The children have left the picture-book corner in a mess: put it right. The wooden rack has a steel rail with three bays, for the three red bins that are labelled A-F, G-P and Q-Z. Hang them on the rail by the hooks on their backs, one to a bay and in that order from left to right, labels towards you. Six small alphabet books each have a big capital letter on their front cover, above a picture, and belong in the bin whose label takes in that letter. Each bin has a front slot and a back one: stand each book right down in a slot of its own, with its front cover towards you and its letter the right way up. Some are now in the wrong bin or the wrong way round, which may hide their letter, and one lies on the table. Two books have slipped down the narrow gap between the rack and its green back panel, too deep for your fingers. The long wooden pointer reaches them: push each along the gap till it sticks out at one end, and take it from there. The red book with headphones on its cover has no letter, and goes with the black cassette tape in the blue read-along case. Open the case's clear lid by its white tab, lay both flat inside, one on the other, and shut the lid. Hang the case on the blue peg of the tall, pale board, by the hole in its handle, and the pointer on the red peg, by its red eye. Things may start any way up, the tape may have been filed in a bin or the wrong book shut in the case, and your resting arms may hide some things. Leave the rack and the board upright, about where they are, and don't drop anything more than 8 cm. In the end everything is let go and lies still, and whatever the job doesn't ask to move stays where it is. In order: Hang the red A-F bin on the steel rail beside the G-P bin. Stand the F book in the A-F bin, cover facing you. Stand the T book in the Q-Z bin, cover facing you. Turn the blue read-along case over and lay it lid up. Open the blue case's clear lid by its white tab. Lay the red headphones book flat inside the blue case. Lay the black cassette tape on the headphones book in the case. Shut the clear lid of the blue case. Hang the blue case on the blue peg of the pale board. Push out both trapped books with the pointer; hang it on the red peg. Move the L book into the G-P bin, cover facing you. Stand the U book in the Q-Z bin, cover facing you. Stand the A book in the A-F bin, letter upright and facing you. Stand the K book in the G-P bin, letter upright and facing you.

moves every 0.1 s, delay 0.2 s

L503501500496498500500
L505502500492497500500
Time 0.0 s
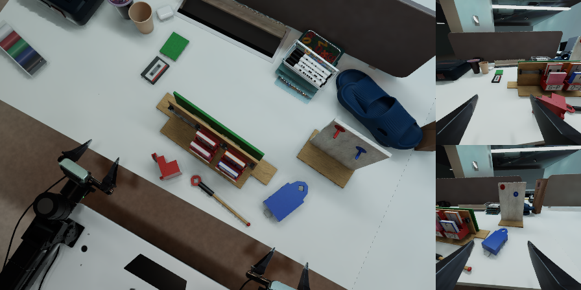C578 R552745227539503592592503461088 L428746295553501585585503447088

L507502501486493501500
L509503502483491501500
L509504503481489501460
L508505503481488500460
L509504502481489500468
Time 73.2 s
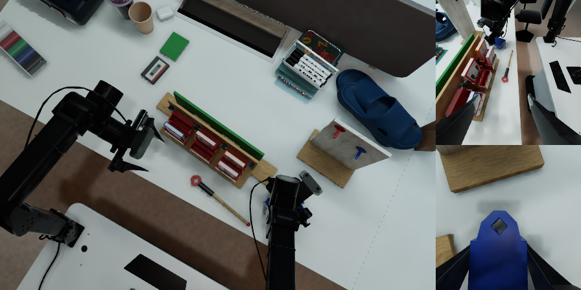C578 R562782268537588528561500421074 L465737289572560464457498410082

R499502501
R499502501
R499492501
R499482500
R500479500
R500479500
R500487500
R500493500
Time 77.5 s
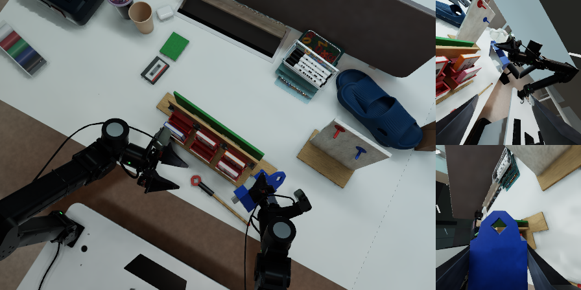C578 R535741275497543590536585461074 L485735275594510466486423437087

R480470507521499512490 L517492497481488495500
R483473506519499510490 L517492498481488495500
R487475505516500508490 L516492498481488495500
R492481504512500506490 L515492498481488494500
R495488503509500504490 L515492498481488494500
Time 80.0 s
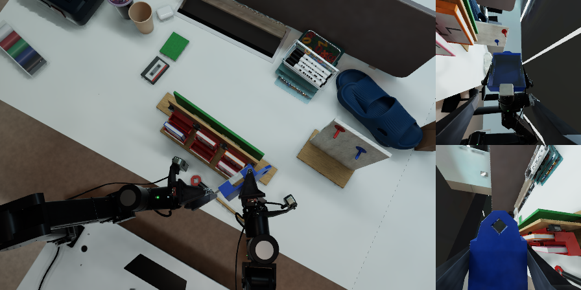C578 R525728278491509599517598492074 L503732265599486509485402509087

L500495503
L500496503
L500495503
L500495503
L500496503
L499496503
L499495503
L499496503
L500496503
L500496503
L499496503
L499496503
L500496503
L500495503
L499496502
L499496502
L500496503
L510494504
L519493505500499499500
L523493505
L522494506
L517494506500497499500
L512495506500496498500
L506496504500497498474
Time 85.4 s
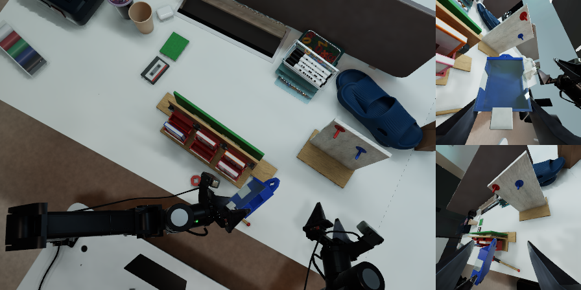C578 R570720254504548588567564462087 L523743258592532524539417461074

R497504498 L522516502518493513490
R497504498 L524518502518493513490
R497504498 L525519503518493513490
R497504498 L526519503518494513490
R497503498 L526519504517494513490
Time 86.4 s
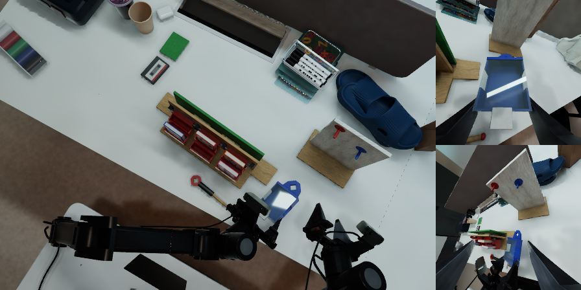C578 R569721254503549587568563462087 L546765256569552551571466438074

R499502499 L514507506511494506490
R499502499 L515505506511494505490
R499502499 L510505504510495505490
R499502499 L505500505507496503490
R499502499 L504497505507496502490
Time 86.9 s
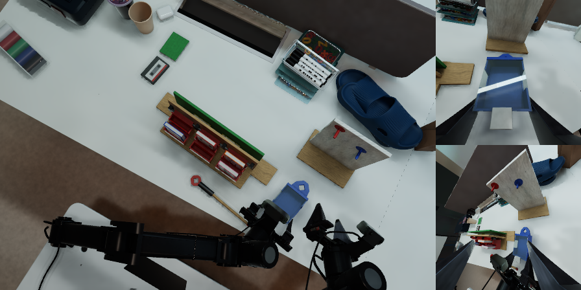C578 R569721254503549587568563462087 L552774256560553559576484437074

L505496506507496501490
L505498505508496502490
L504499505508496502490
L504498505507496502490
L502496505506496501490
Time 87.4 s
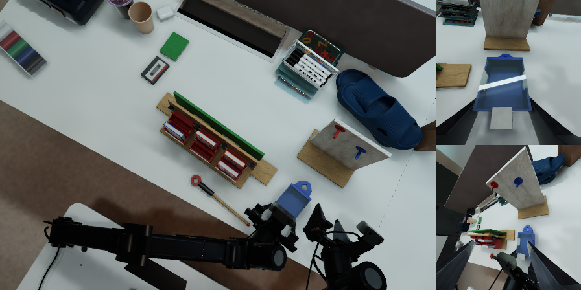C578 R569721254502550587567563462087 L555777256557553563577492437074

L501495505507496501490
L501495505508496501490
L500494504506496500490
L499493504505497499490
L499491505504497498490
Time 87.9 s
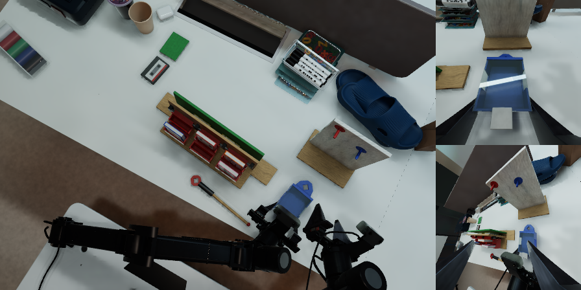C578 R569721254502550587567563462087 L556779256554553566578498437074

L500490505504496498490
L500489505504496497490
L499490505504496497490
L499492504503497497490
L500490504503497497490
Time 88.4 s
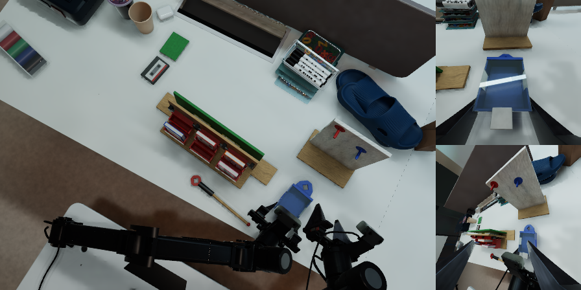C578 R569721254502550587567563462087 L556779256553553566578500437074

L500489504503497497490
L501488504503497496490
L501488504503497496490
L501488504503497497490
L501488504503497497490
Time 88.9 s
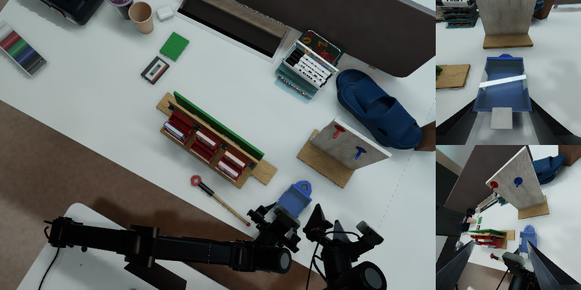C578 R569721254502550587567563462087 L556780256553553566578500437074

L500488504503497497490
L500490504503497497490
L500490504503497497490
L500490504503497497490
L500490504503497497490
L500490504503497497490
L500491504503497497490
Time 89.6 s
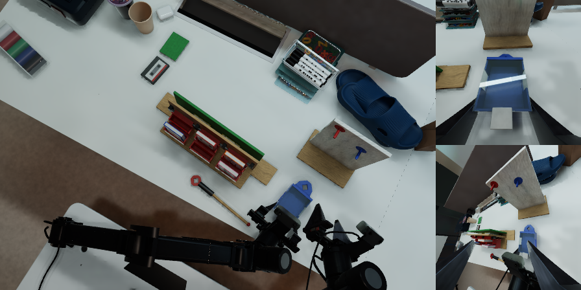C578 R569721254502550587567563462087 L556779256553553566578500438074

L500493502502498498490
L500495501
L500496500
L500496501
L500496501
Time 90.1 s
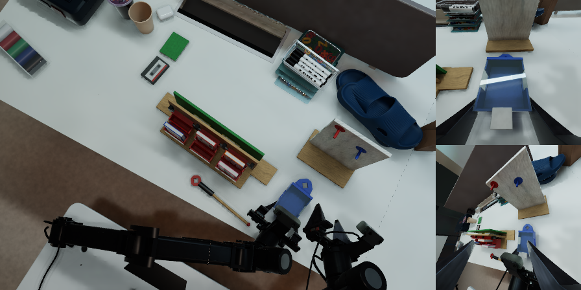C578 R569721254502550587567563462087 L556778257553550569579500439074

L500502500
L500506500500499500490
L500508500
L499510500
L499510500
L500510500499499500490
L500511500
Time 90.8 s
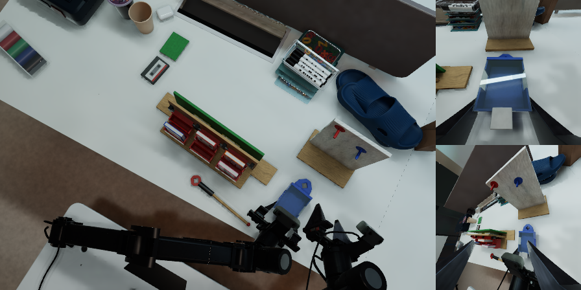C578 R569721254502550587567563462087 L556780257552550569579500439074

L499510499
L500506500
L500504500
L500503500
L500503500
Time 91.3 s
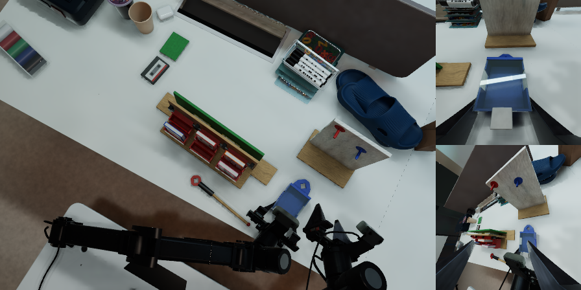C578 R569721254502550587567563462087 L556782257552551569580500440074

L500503500
L500503500
L500503500
L500503500
L500503500
L500503500
L500503500
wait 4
L500501500500499500514
L500500500500499500512
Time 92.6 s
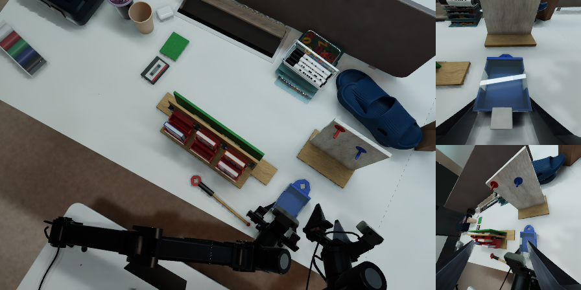C578 R569721254502550587567563462087 L556782257552551569580500440074

L493494492500500501508
L487491484
L484486479
L484481481
L476482491499501501500
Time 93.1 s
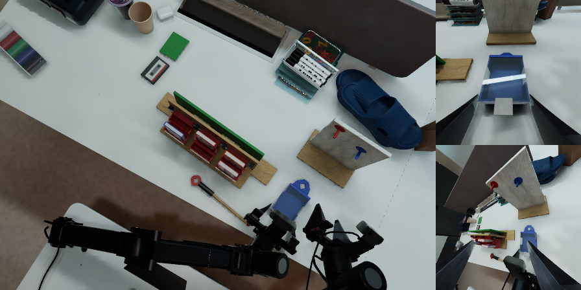C578 R569721254502550587567563462087 L553780252552551569580500440084

L468483499499502502500
L466481507498505502500
L468481510497508502500
L476487509497508502500
R497506499500501498500 L477489510497509503500
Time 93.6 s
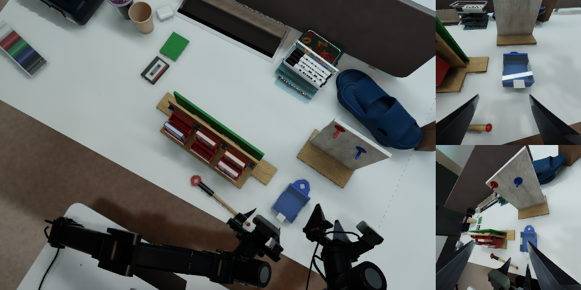C578 R569721254502550587567563462087 L538772251553553566578501437084

R495513498499502495500 L473491511496510504500
R495515498499503492500 L470488514496511505500
R499508499500503493500 L481490509497508503500
R497513499500503491460 L480492508498509503500
R493522498499504488460 L474494510497511504500
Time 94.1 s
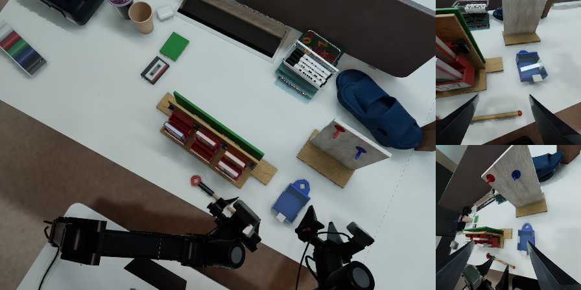C578 R567727253506551586570560460087 L526767258557557559571501430084

R490528497498505487472 L469490516497511505500
R496517498499505489491 L481491510498508503500
R497516498500505489500 L480494508498509504500
R494521498500505487500 L474496510497511505500
R491528497499506486500 L468492517497511505500
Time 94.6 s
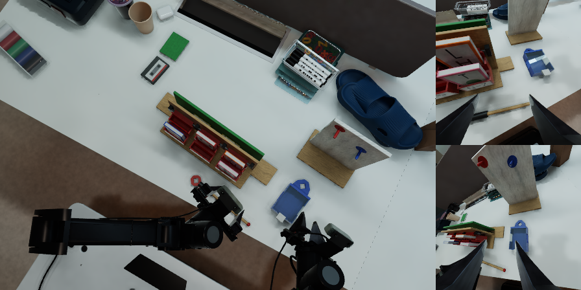C578 R561738251518552584576547455046 L514762264561562550562502422084

R497517498500505489500 L478495510497509504500
R497516498500506489500 L479497507497509504500
R494521498500506487500 L473497510497510505500
R491528496499506486500 L468493515497511505500
R497515497500505490500 L479496508497509504500
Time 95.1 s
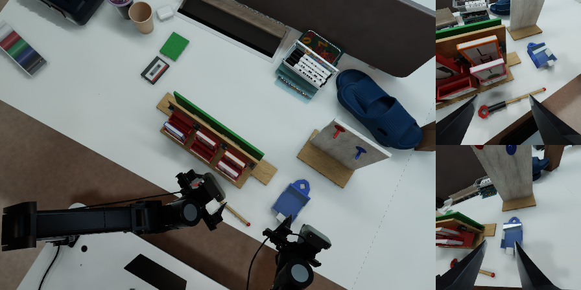C578 R555752249530551580581531450046 L502757272563566541554501416084

R497515498501506489500 L481498504497509504500
R494521498501506487500 L479499505497508504500
R492526496499507487500 L478496508498507503500
R497512498501506490500 L485499503498507503500
R499508498502505492500 L490501499498506503500
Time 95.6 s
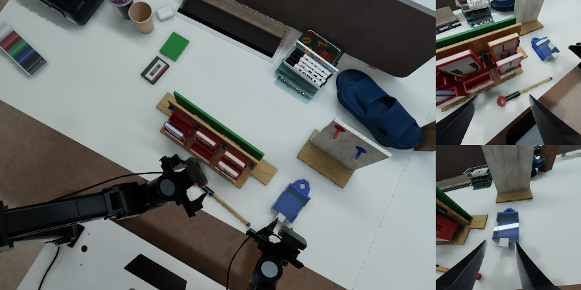C578 R551764247541548577582516446046 L492753278564568535548500412084

R499509498502505493500 L492502498498504502500
R498510498501505493500 L493501498498503501500
R499506499502504494500 L495501498498503501500
R500504499502504495500 L496502497498503501500
R500503499501503496500 L496502497499503501500
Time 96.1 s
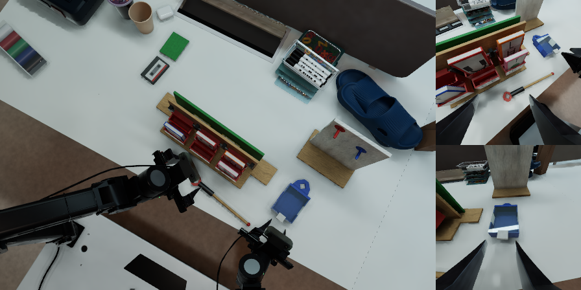C578 R548771246550544575581507442046 L488752280564570533545500411084

R501502498501503496500 L497502496
R501503498501503496500 L499503496498502501500
R500504498501504496500 L499503496498502501500
R500503498501503496500 L499503496498502501500
R502500498501503497500 L500503496
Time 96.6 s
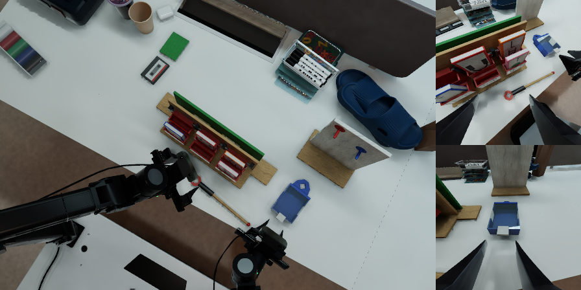C578 R546774246553541574581502441046 L487752280564570532544501410084

R503498499501503499500 L500502496
R503497499 L500502496
R503498499 L500502496
R502498499 L500502496
R502498499 L500502496
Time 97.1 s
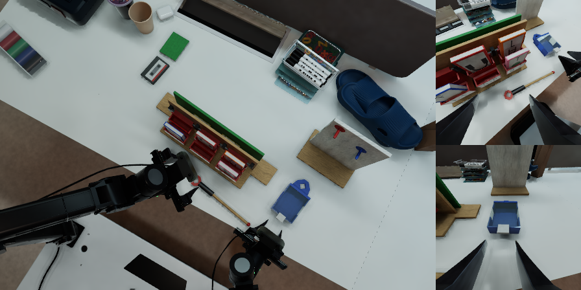C578 R546775245555540574580500440046 L487752280564570532544501410084

R503499499 L500502497
R503498499 L500501497
R503498499 L500501497
R503498499 L500502497
R503498499 L501501497
R503498499 L500501497
R503498499 L500501497
R502498499 L501501497
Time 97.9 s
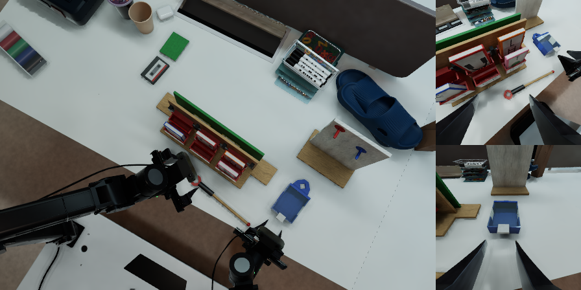C578 R546775245555540573580500440046 L487752280564570532544501410084

R502498499 L501501497
R502499499 L500501497
R502499499 L500501497
R502499499 L500501497
L501501497
R502499499 L501501497
L500501498
L500501498
L500501498
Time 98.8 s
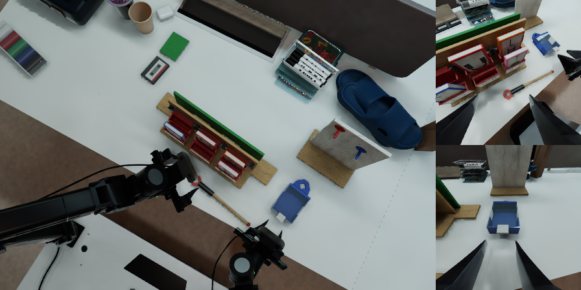C578 R547775245555540573580500440046 L487752280564570531544500410084

L500501498
hold
hold
hold
hold
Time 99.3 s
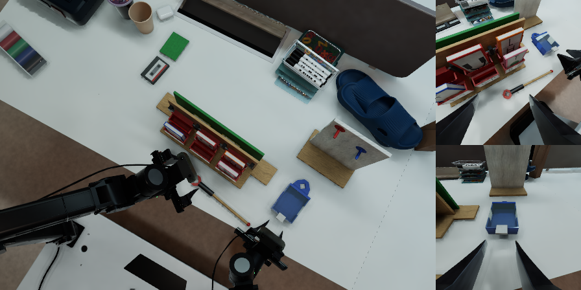C578 R547774245556539573579500439046 L487752279564571530543500410084

hold
R505503507
R510506513501501500500
R509506516
R507504515
R505503512
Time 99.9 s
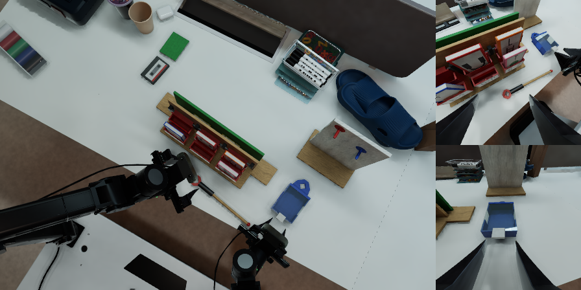C578 R550777248558539571577501437046 L487752279564571530543500410084

R503503510
R500502506500497499464
R499501503500498499464
R498500502500498500478
R498501501499498500487
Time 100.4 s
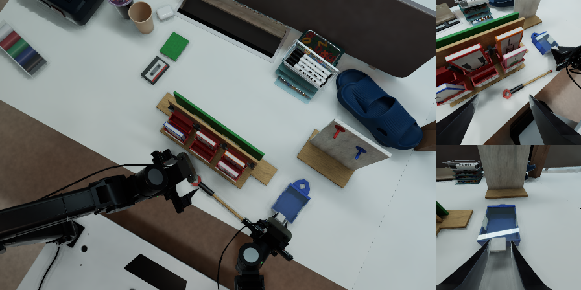C578 R552777251558538572578501437029 L487752279564571530543500410084

R498501501499498500487
R498501501499498500487
R498500501496498503490
R498498501493498505490
R498497500488498509490
R498497499484498512490
R497499497481498514490
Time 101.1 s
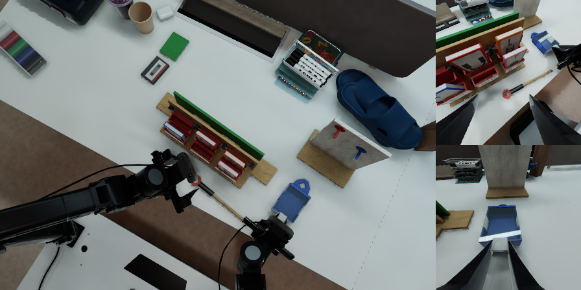C578 R553775252555545570578501438024 L487752279564571530543500410084

R496501495479498515490
R497498495479498515490
R497496495479498515490
R497495495479498516490
R498495495478498516490
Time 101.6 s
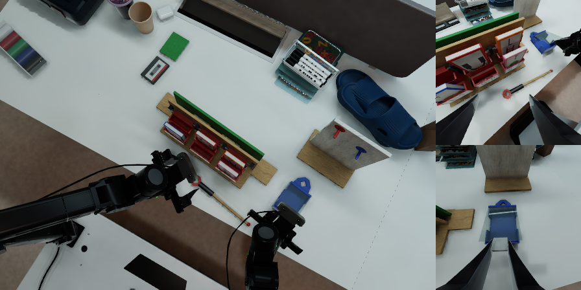C578 R554769254544570556578501438024 L487752279564571530543500410084

R498495496479498516490
R498495496479498516490
R498495497479498516490
R498495497479497517490
R499495497479497517490
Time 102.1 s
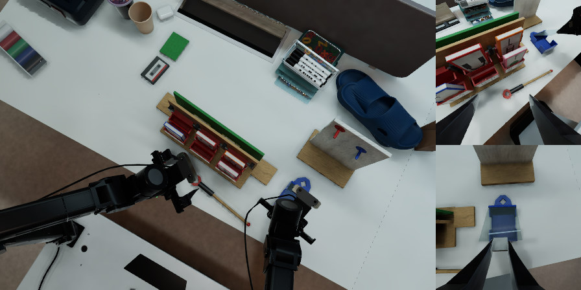C578 R556762258528590535578500437024 L487752279564571530543500410084

R499495497479497517490
R499496497481498515490
R499496498483498513490
R499496498487498511490
R500496498490499509490
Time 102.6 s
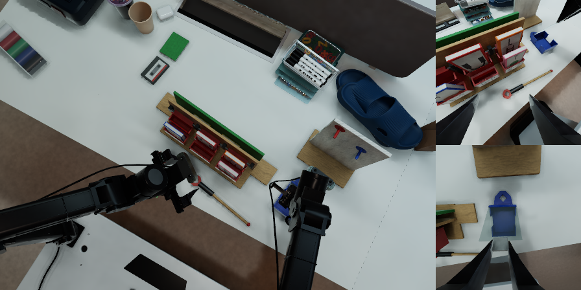C578 R560757262509599512578500438024 L487752279564571530543500410084

R498498496493499506490
R496500494495499503490
R495501494497499502514
R495501494497499502512
R495501495498499502509
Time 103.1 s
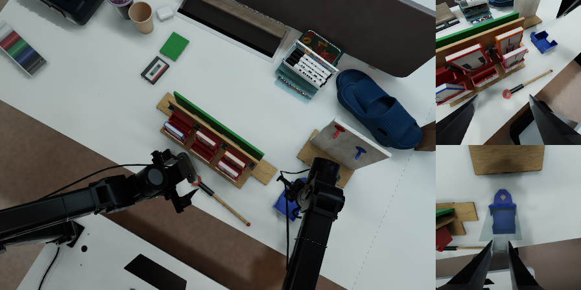C578 R561756263504600505578500438026 L487752279564571530543500410084

R496501495498499502500
R496500496498499502500
R496500497
R496498496502499499500
R496497496505499496500
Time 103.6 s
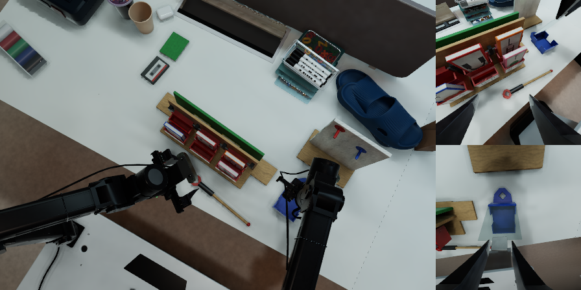C578 R561756263503600504578500438034 L487752279564571530543500410084

R497494498511499492500
R498492499515499489500
R499492501517500488500
R500493503518500487500
R501495504518500487500
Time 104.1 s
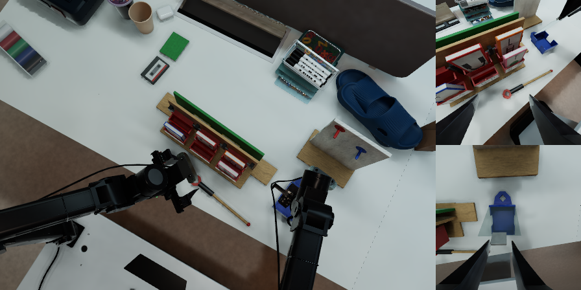C578 R560755261514597517579499439035 L487752279564571530543500410084

R501495505518500486500
R502495505518500486500
R502494505518500487500
R502494505518500487500
R502494506519500486500
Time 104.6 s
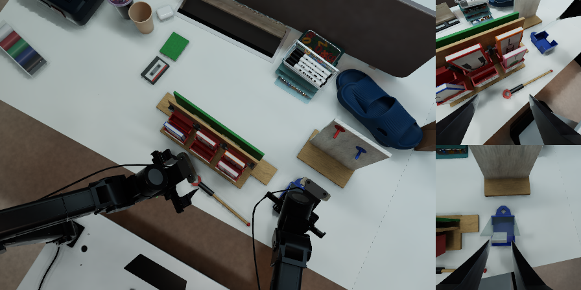C578 R560755261535582544579500438035 L487752279564571530543500410084

R501494505519500486500
R502492505519500485500
R502491505518499485500
R502491505518499485500
R502493506519499486500
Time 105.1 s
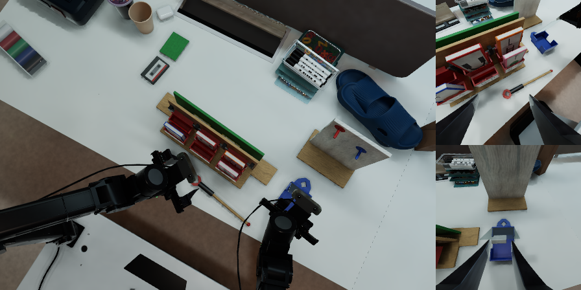C578 R561755261550558564578500438035 L487752279564571530543500410084

R502494507519500486500
R502494507517500487500
R501494505515500488500
R501494504511499491500
R500494503508499494500
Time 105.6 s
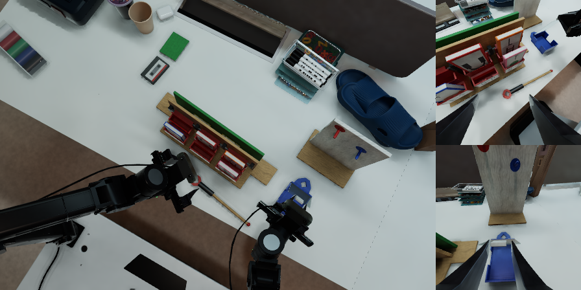C578 R561755263559533574578500438035 L487752279564571530543500410084

R500495503505499497500
R499498502
hold
hold
R499500500499499499476
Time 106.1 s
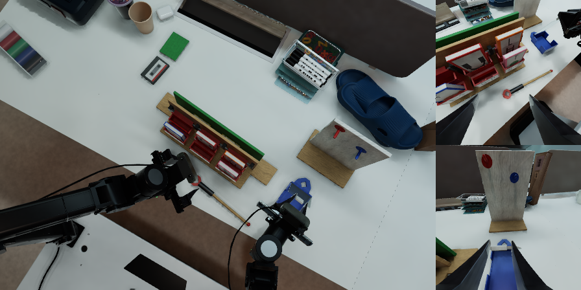C578 R562753264560521577578502438035 L487752279564571530543500410084

R499500500499499499476
R499500500500499499486
R499500500500499500488
R499500501500499500488
R499500501500499500488
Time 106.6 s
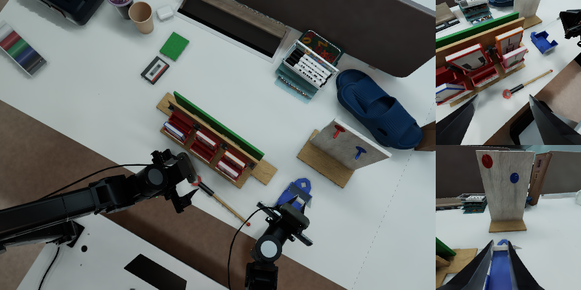C578 R562753263560521577578501438024 L487752279564571530543500410084

R500500503496499503490
R501500504493499505490
R503501506488499509490
R504501507484499512490
R504502507482499515490
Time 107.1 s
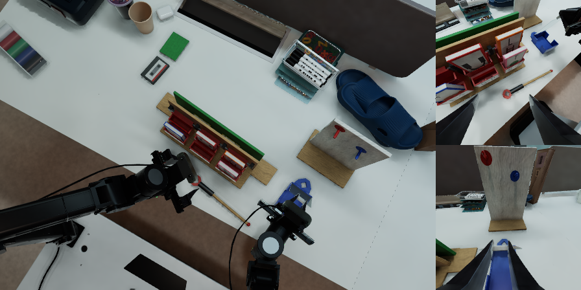C578 R563753265560527575578500438024 L487752279564571530543500410084

R504504506481498515490
R505505508481498516490
R507505510481498516490
R507506511481499516490
R507506511481499515490
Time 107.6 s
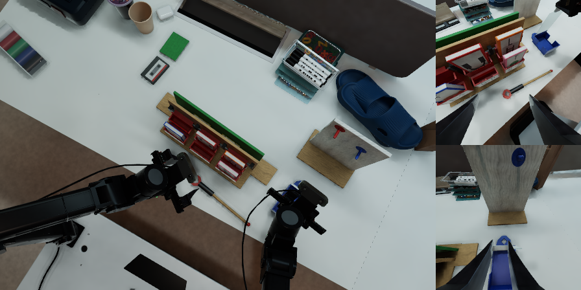C578 R567751270550560563578500438024 L487752279564571530543500410084

R506507510481499515490
R505507508482498515490
R502506503488499511490
R500506502490499509490
R501504503491499508490
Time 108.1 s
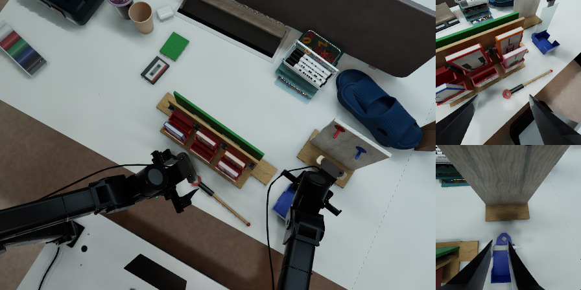C578 R572753277537581546579499438024 L487752279564571530543500410084

R502504504492499508490
R500503501495499506490
R500503501496499504490
R500503502497499503490
R501504503497499503490
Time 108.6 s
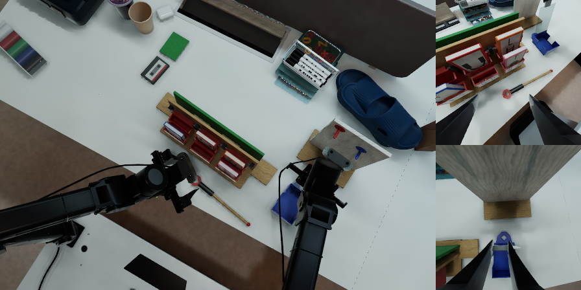C578 R574754279530588537579499438024 L487752279564571530543500410084

R502504504497499504490
R500504502498499503490
R498503500498499503490
R498503499
R498503498
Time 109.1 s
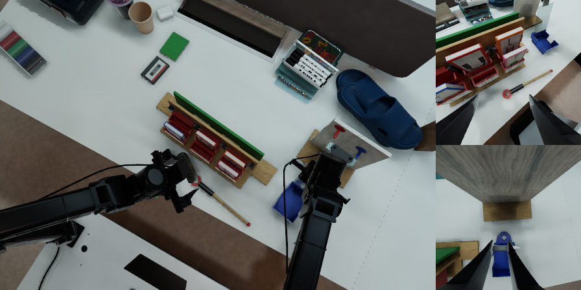C578 R575755281528590535578499438024 L487752279564571530543500410084

R497502498
R497503498
R497502498
R497502498
R497502498
R497503498
R497503498
R497502498
R497502498
R497503498
R497502498
R497502498
R497502498
R497503498
R497503498
R498502498
R498502498
R498502498
R498502498
R497502498
R498502498
R498502498
R498502498499500501517 L487496503500496500500
R498502498499500501517 L475492506500492500500
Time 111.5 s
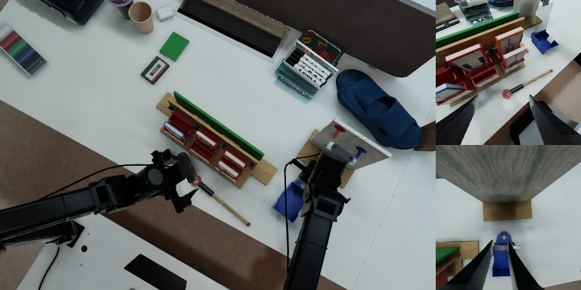C578 R575755281527590534579500438024 L487752279564571530543500410084

R497495496500500500512 L465490508500489500500
R497485496 L462491509500488501500
R496479495 L461492509499488501500
R497481497 L473495506499491501500
R495484493502500498500 L473496506499492501500
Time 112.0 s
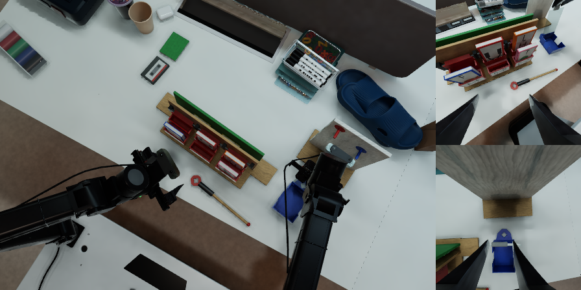C578 R574754280526591533579500439039 L474748282560570538553500415084

R492487488503500498500 L468495507500491501500
R490485486504501497500 L462492509500489501500
R495487492503501497500 L472495506500491501500
R489487490505501496540 L472496506499491501500
R483487484506501495540 L467494507499490501500
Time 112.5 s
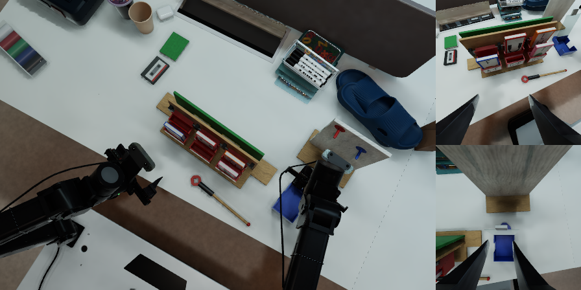C578 R570748275526590535580500439039 L459743285554570547566500425084

R478483482508501494531 L462491508499488501500
R487485489507501495512 L473495505499492501500
R482489491508501494500 L477495504499493501500
R475492490510502492500 L476494505500493501500
R467490489512501491500 L473492505500492500500
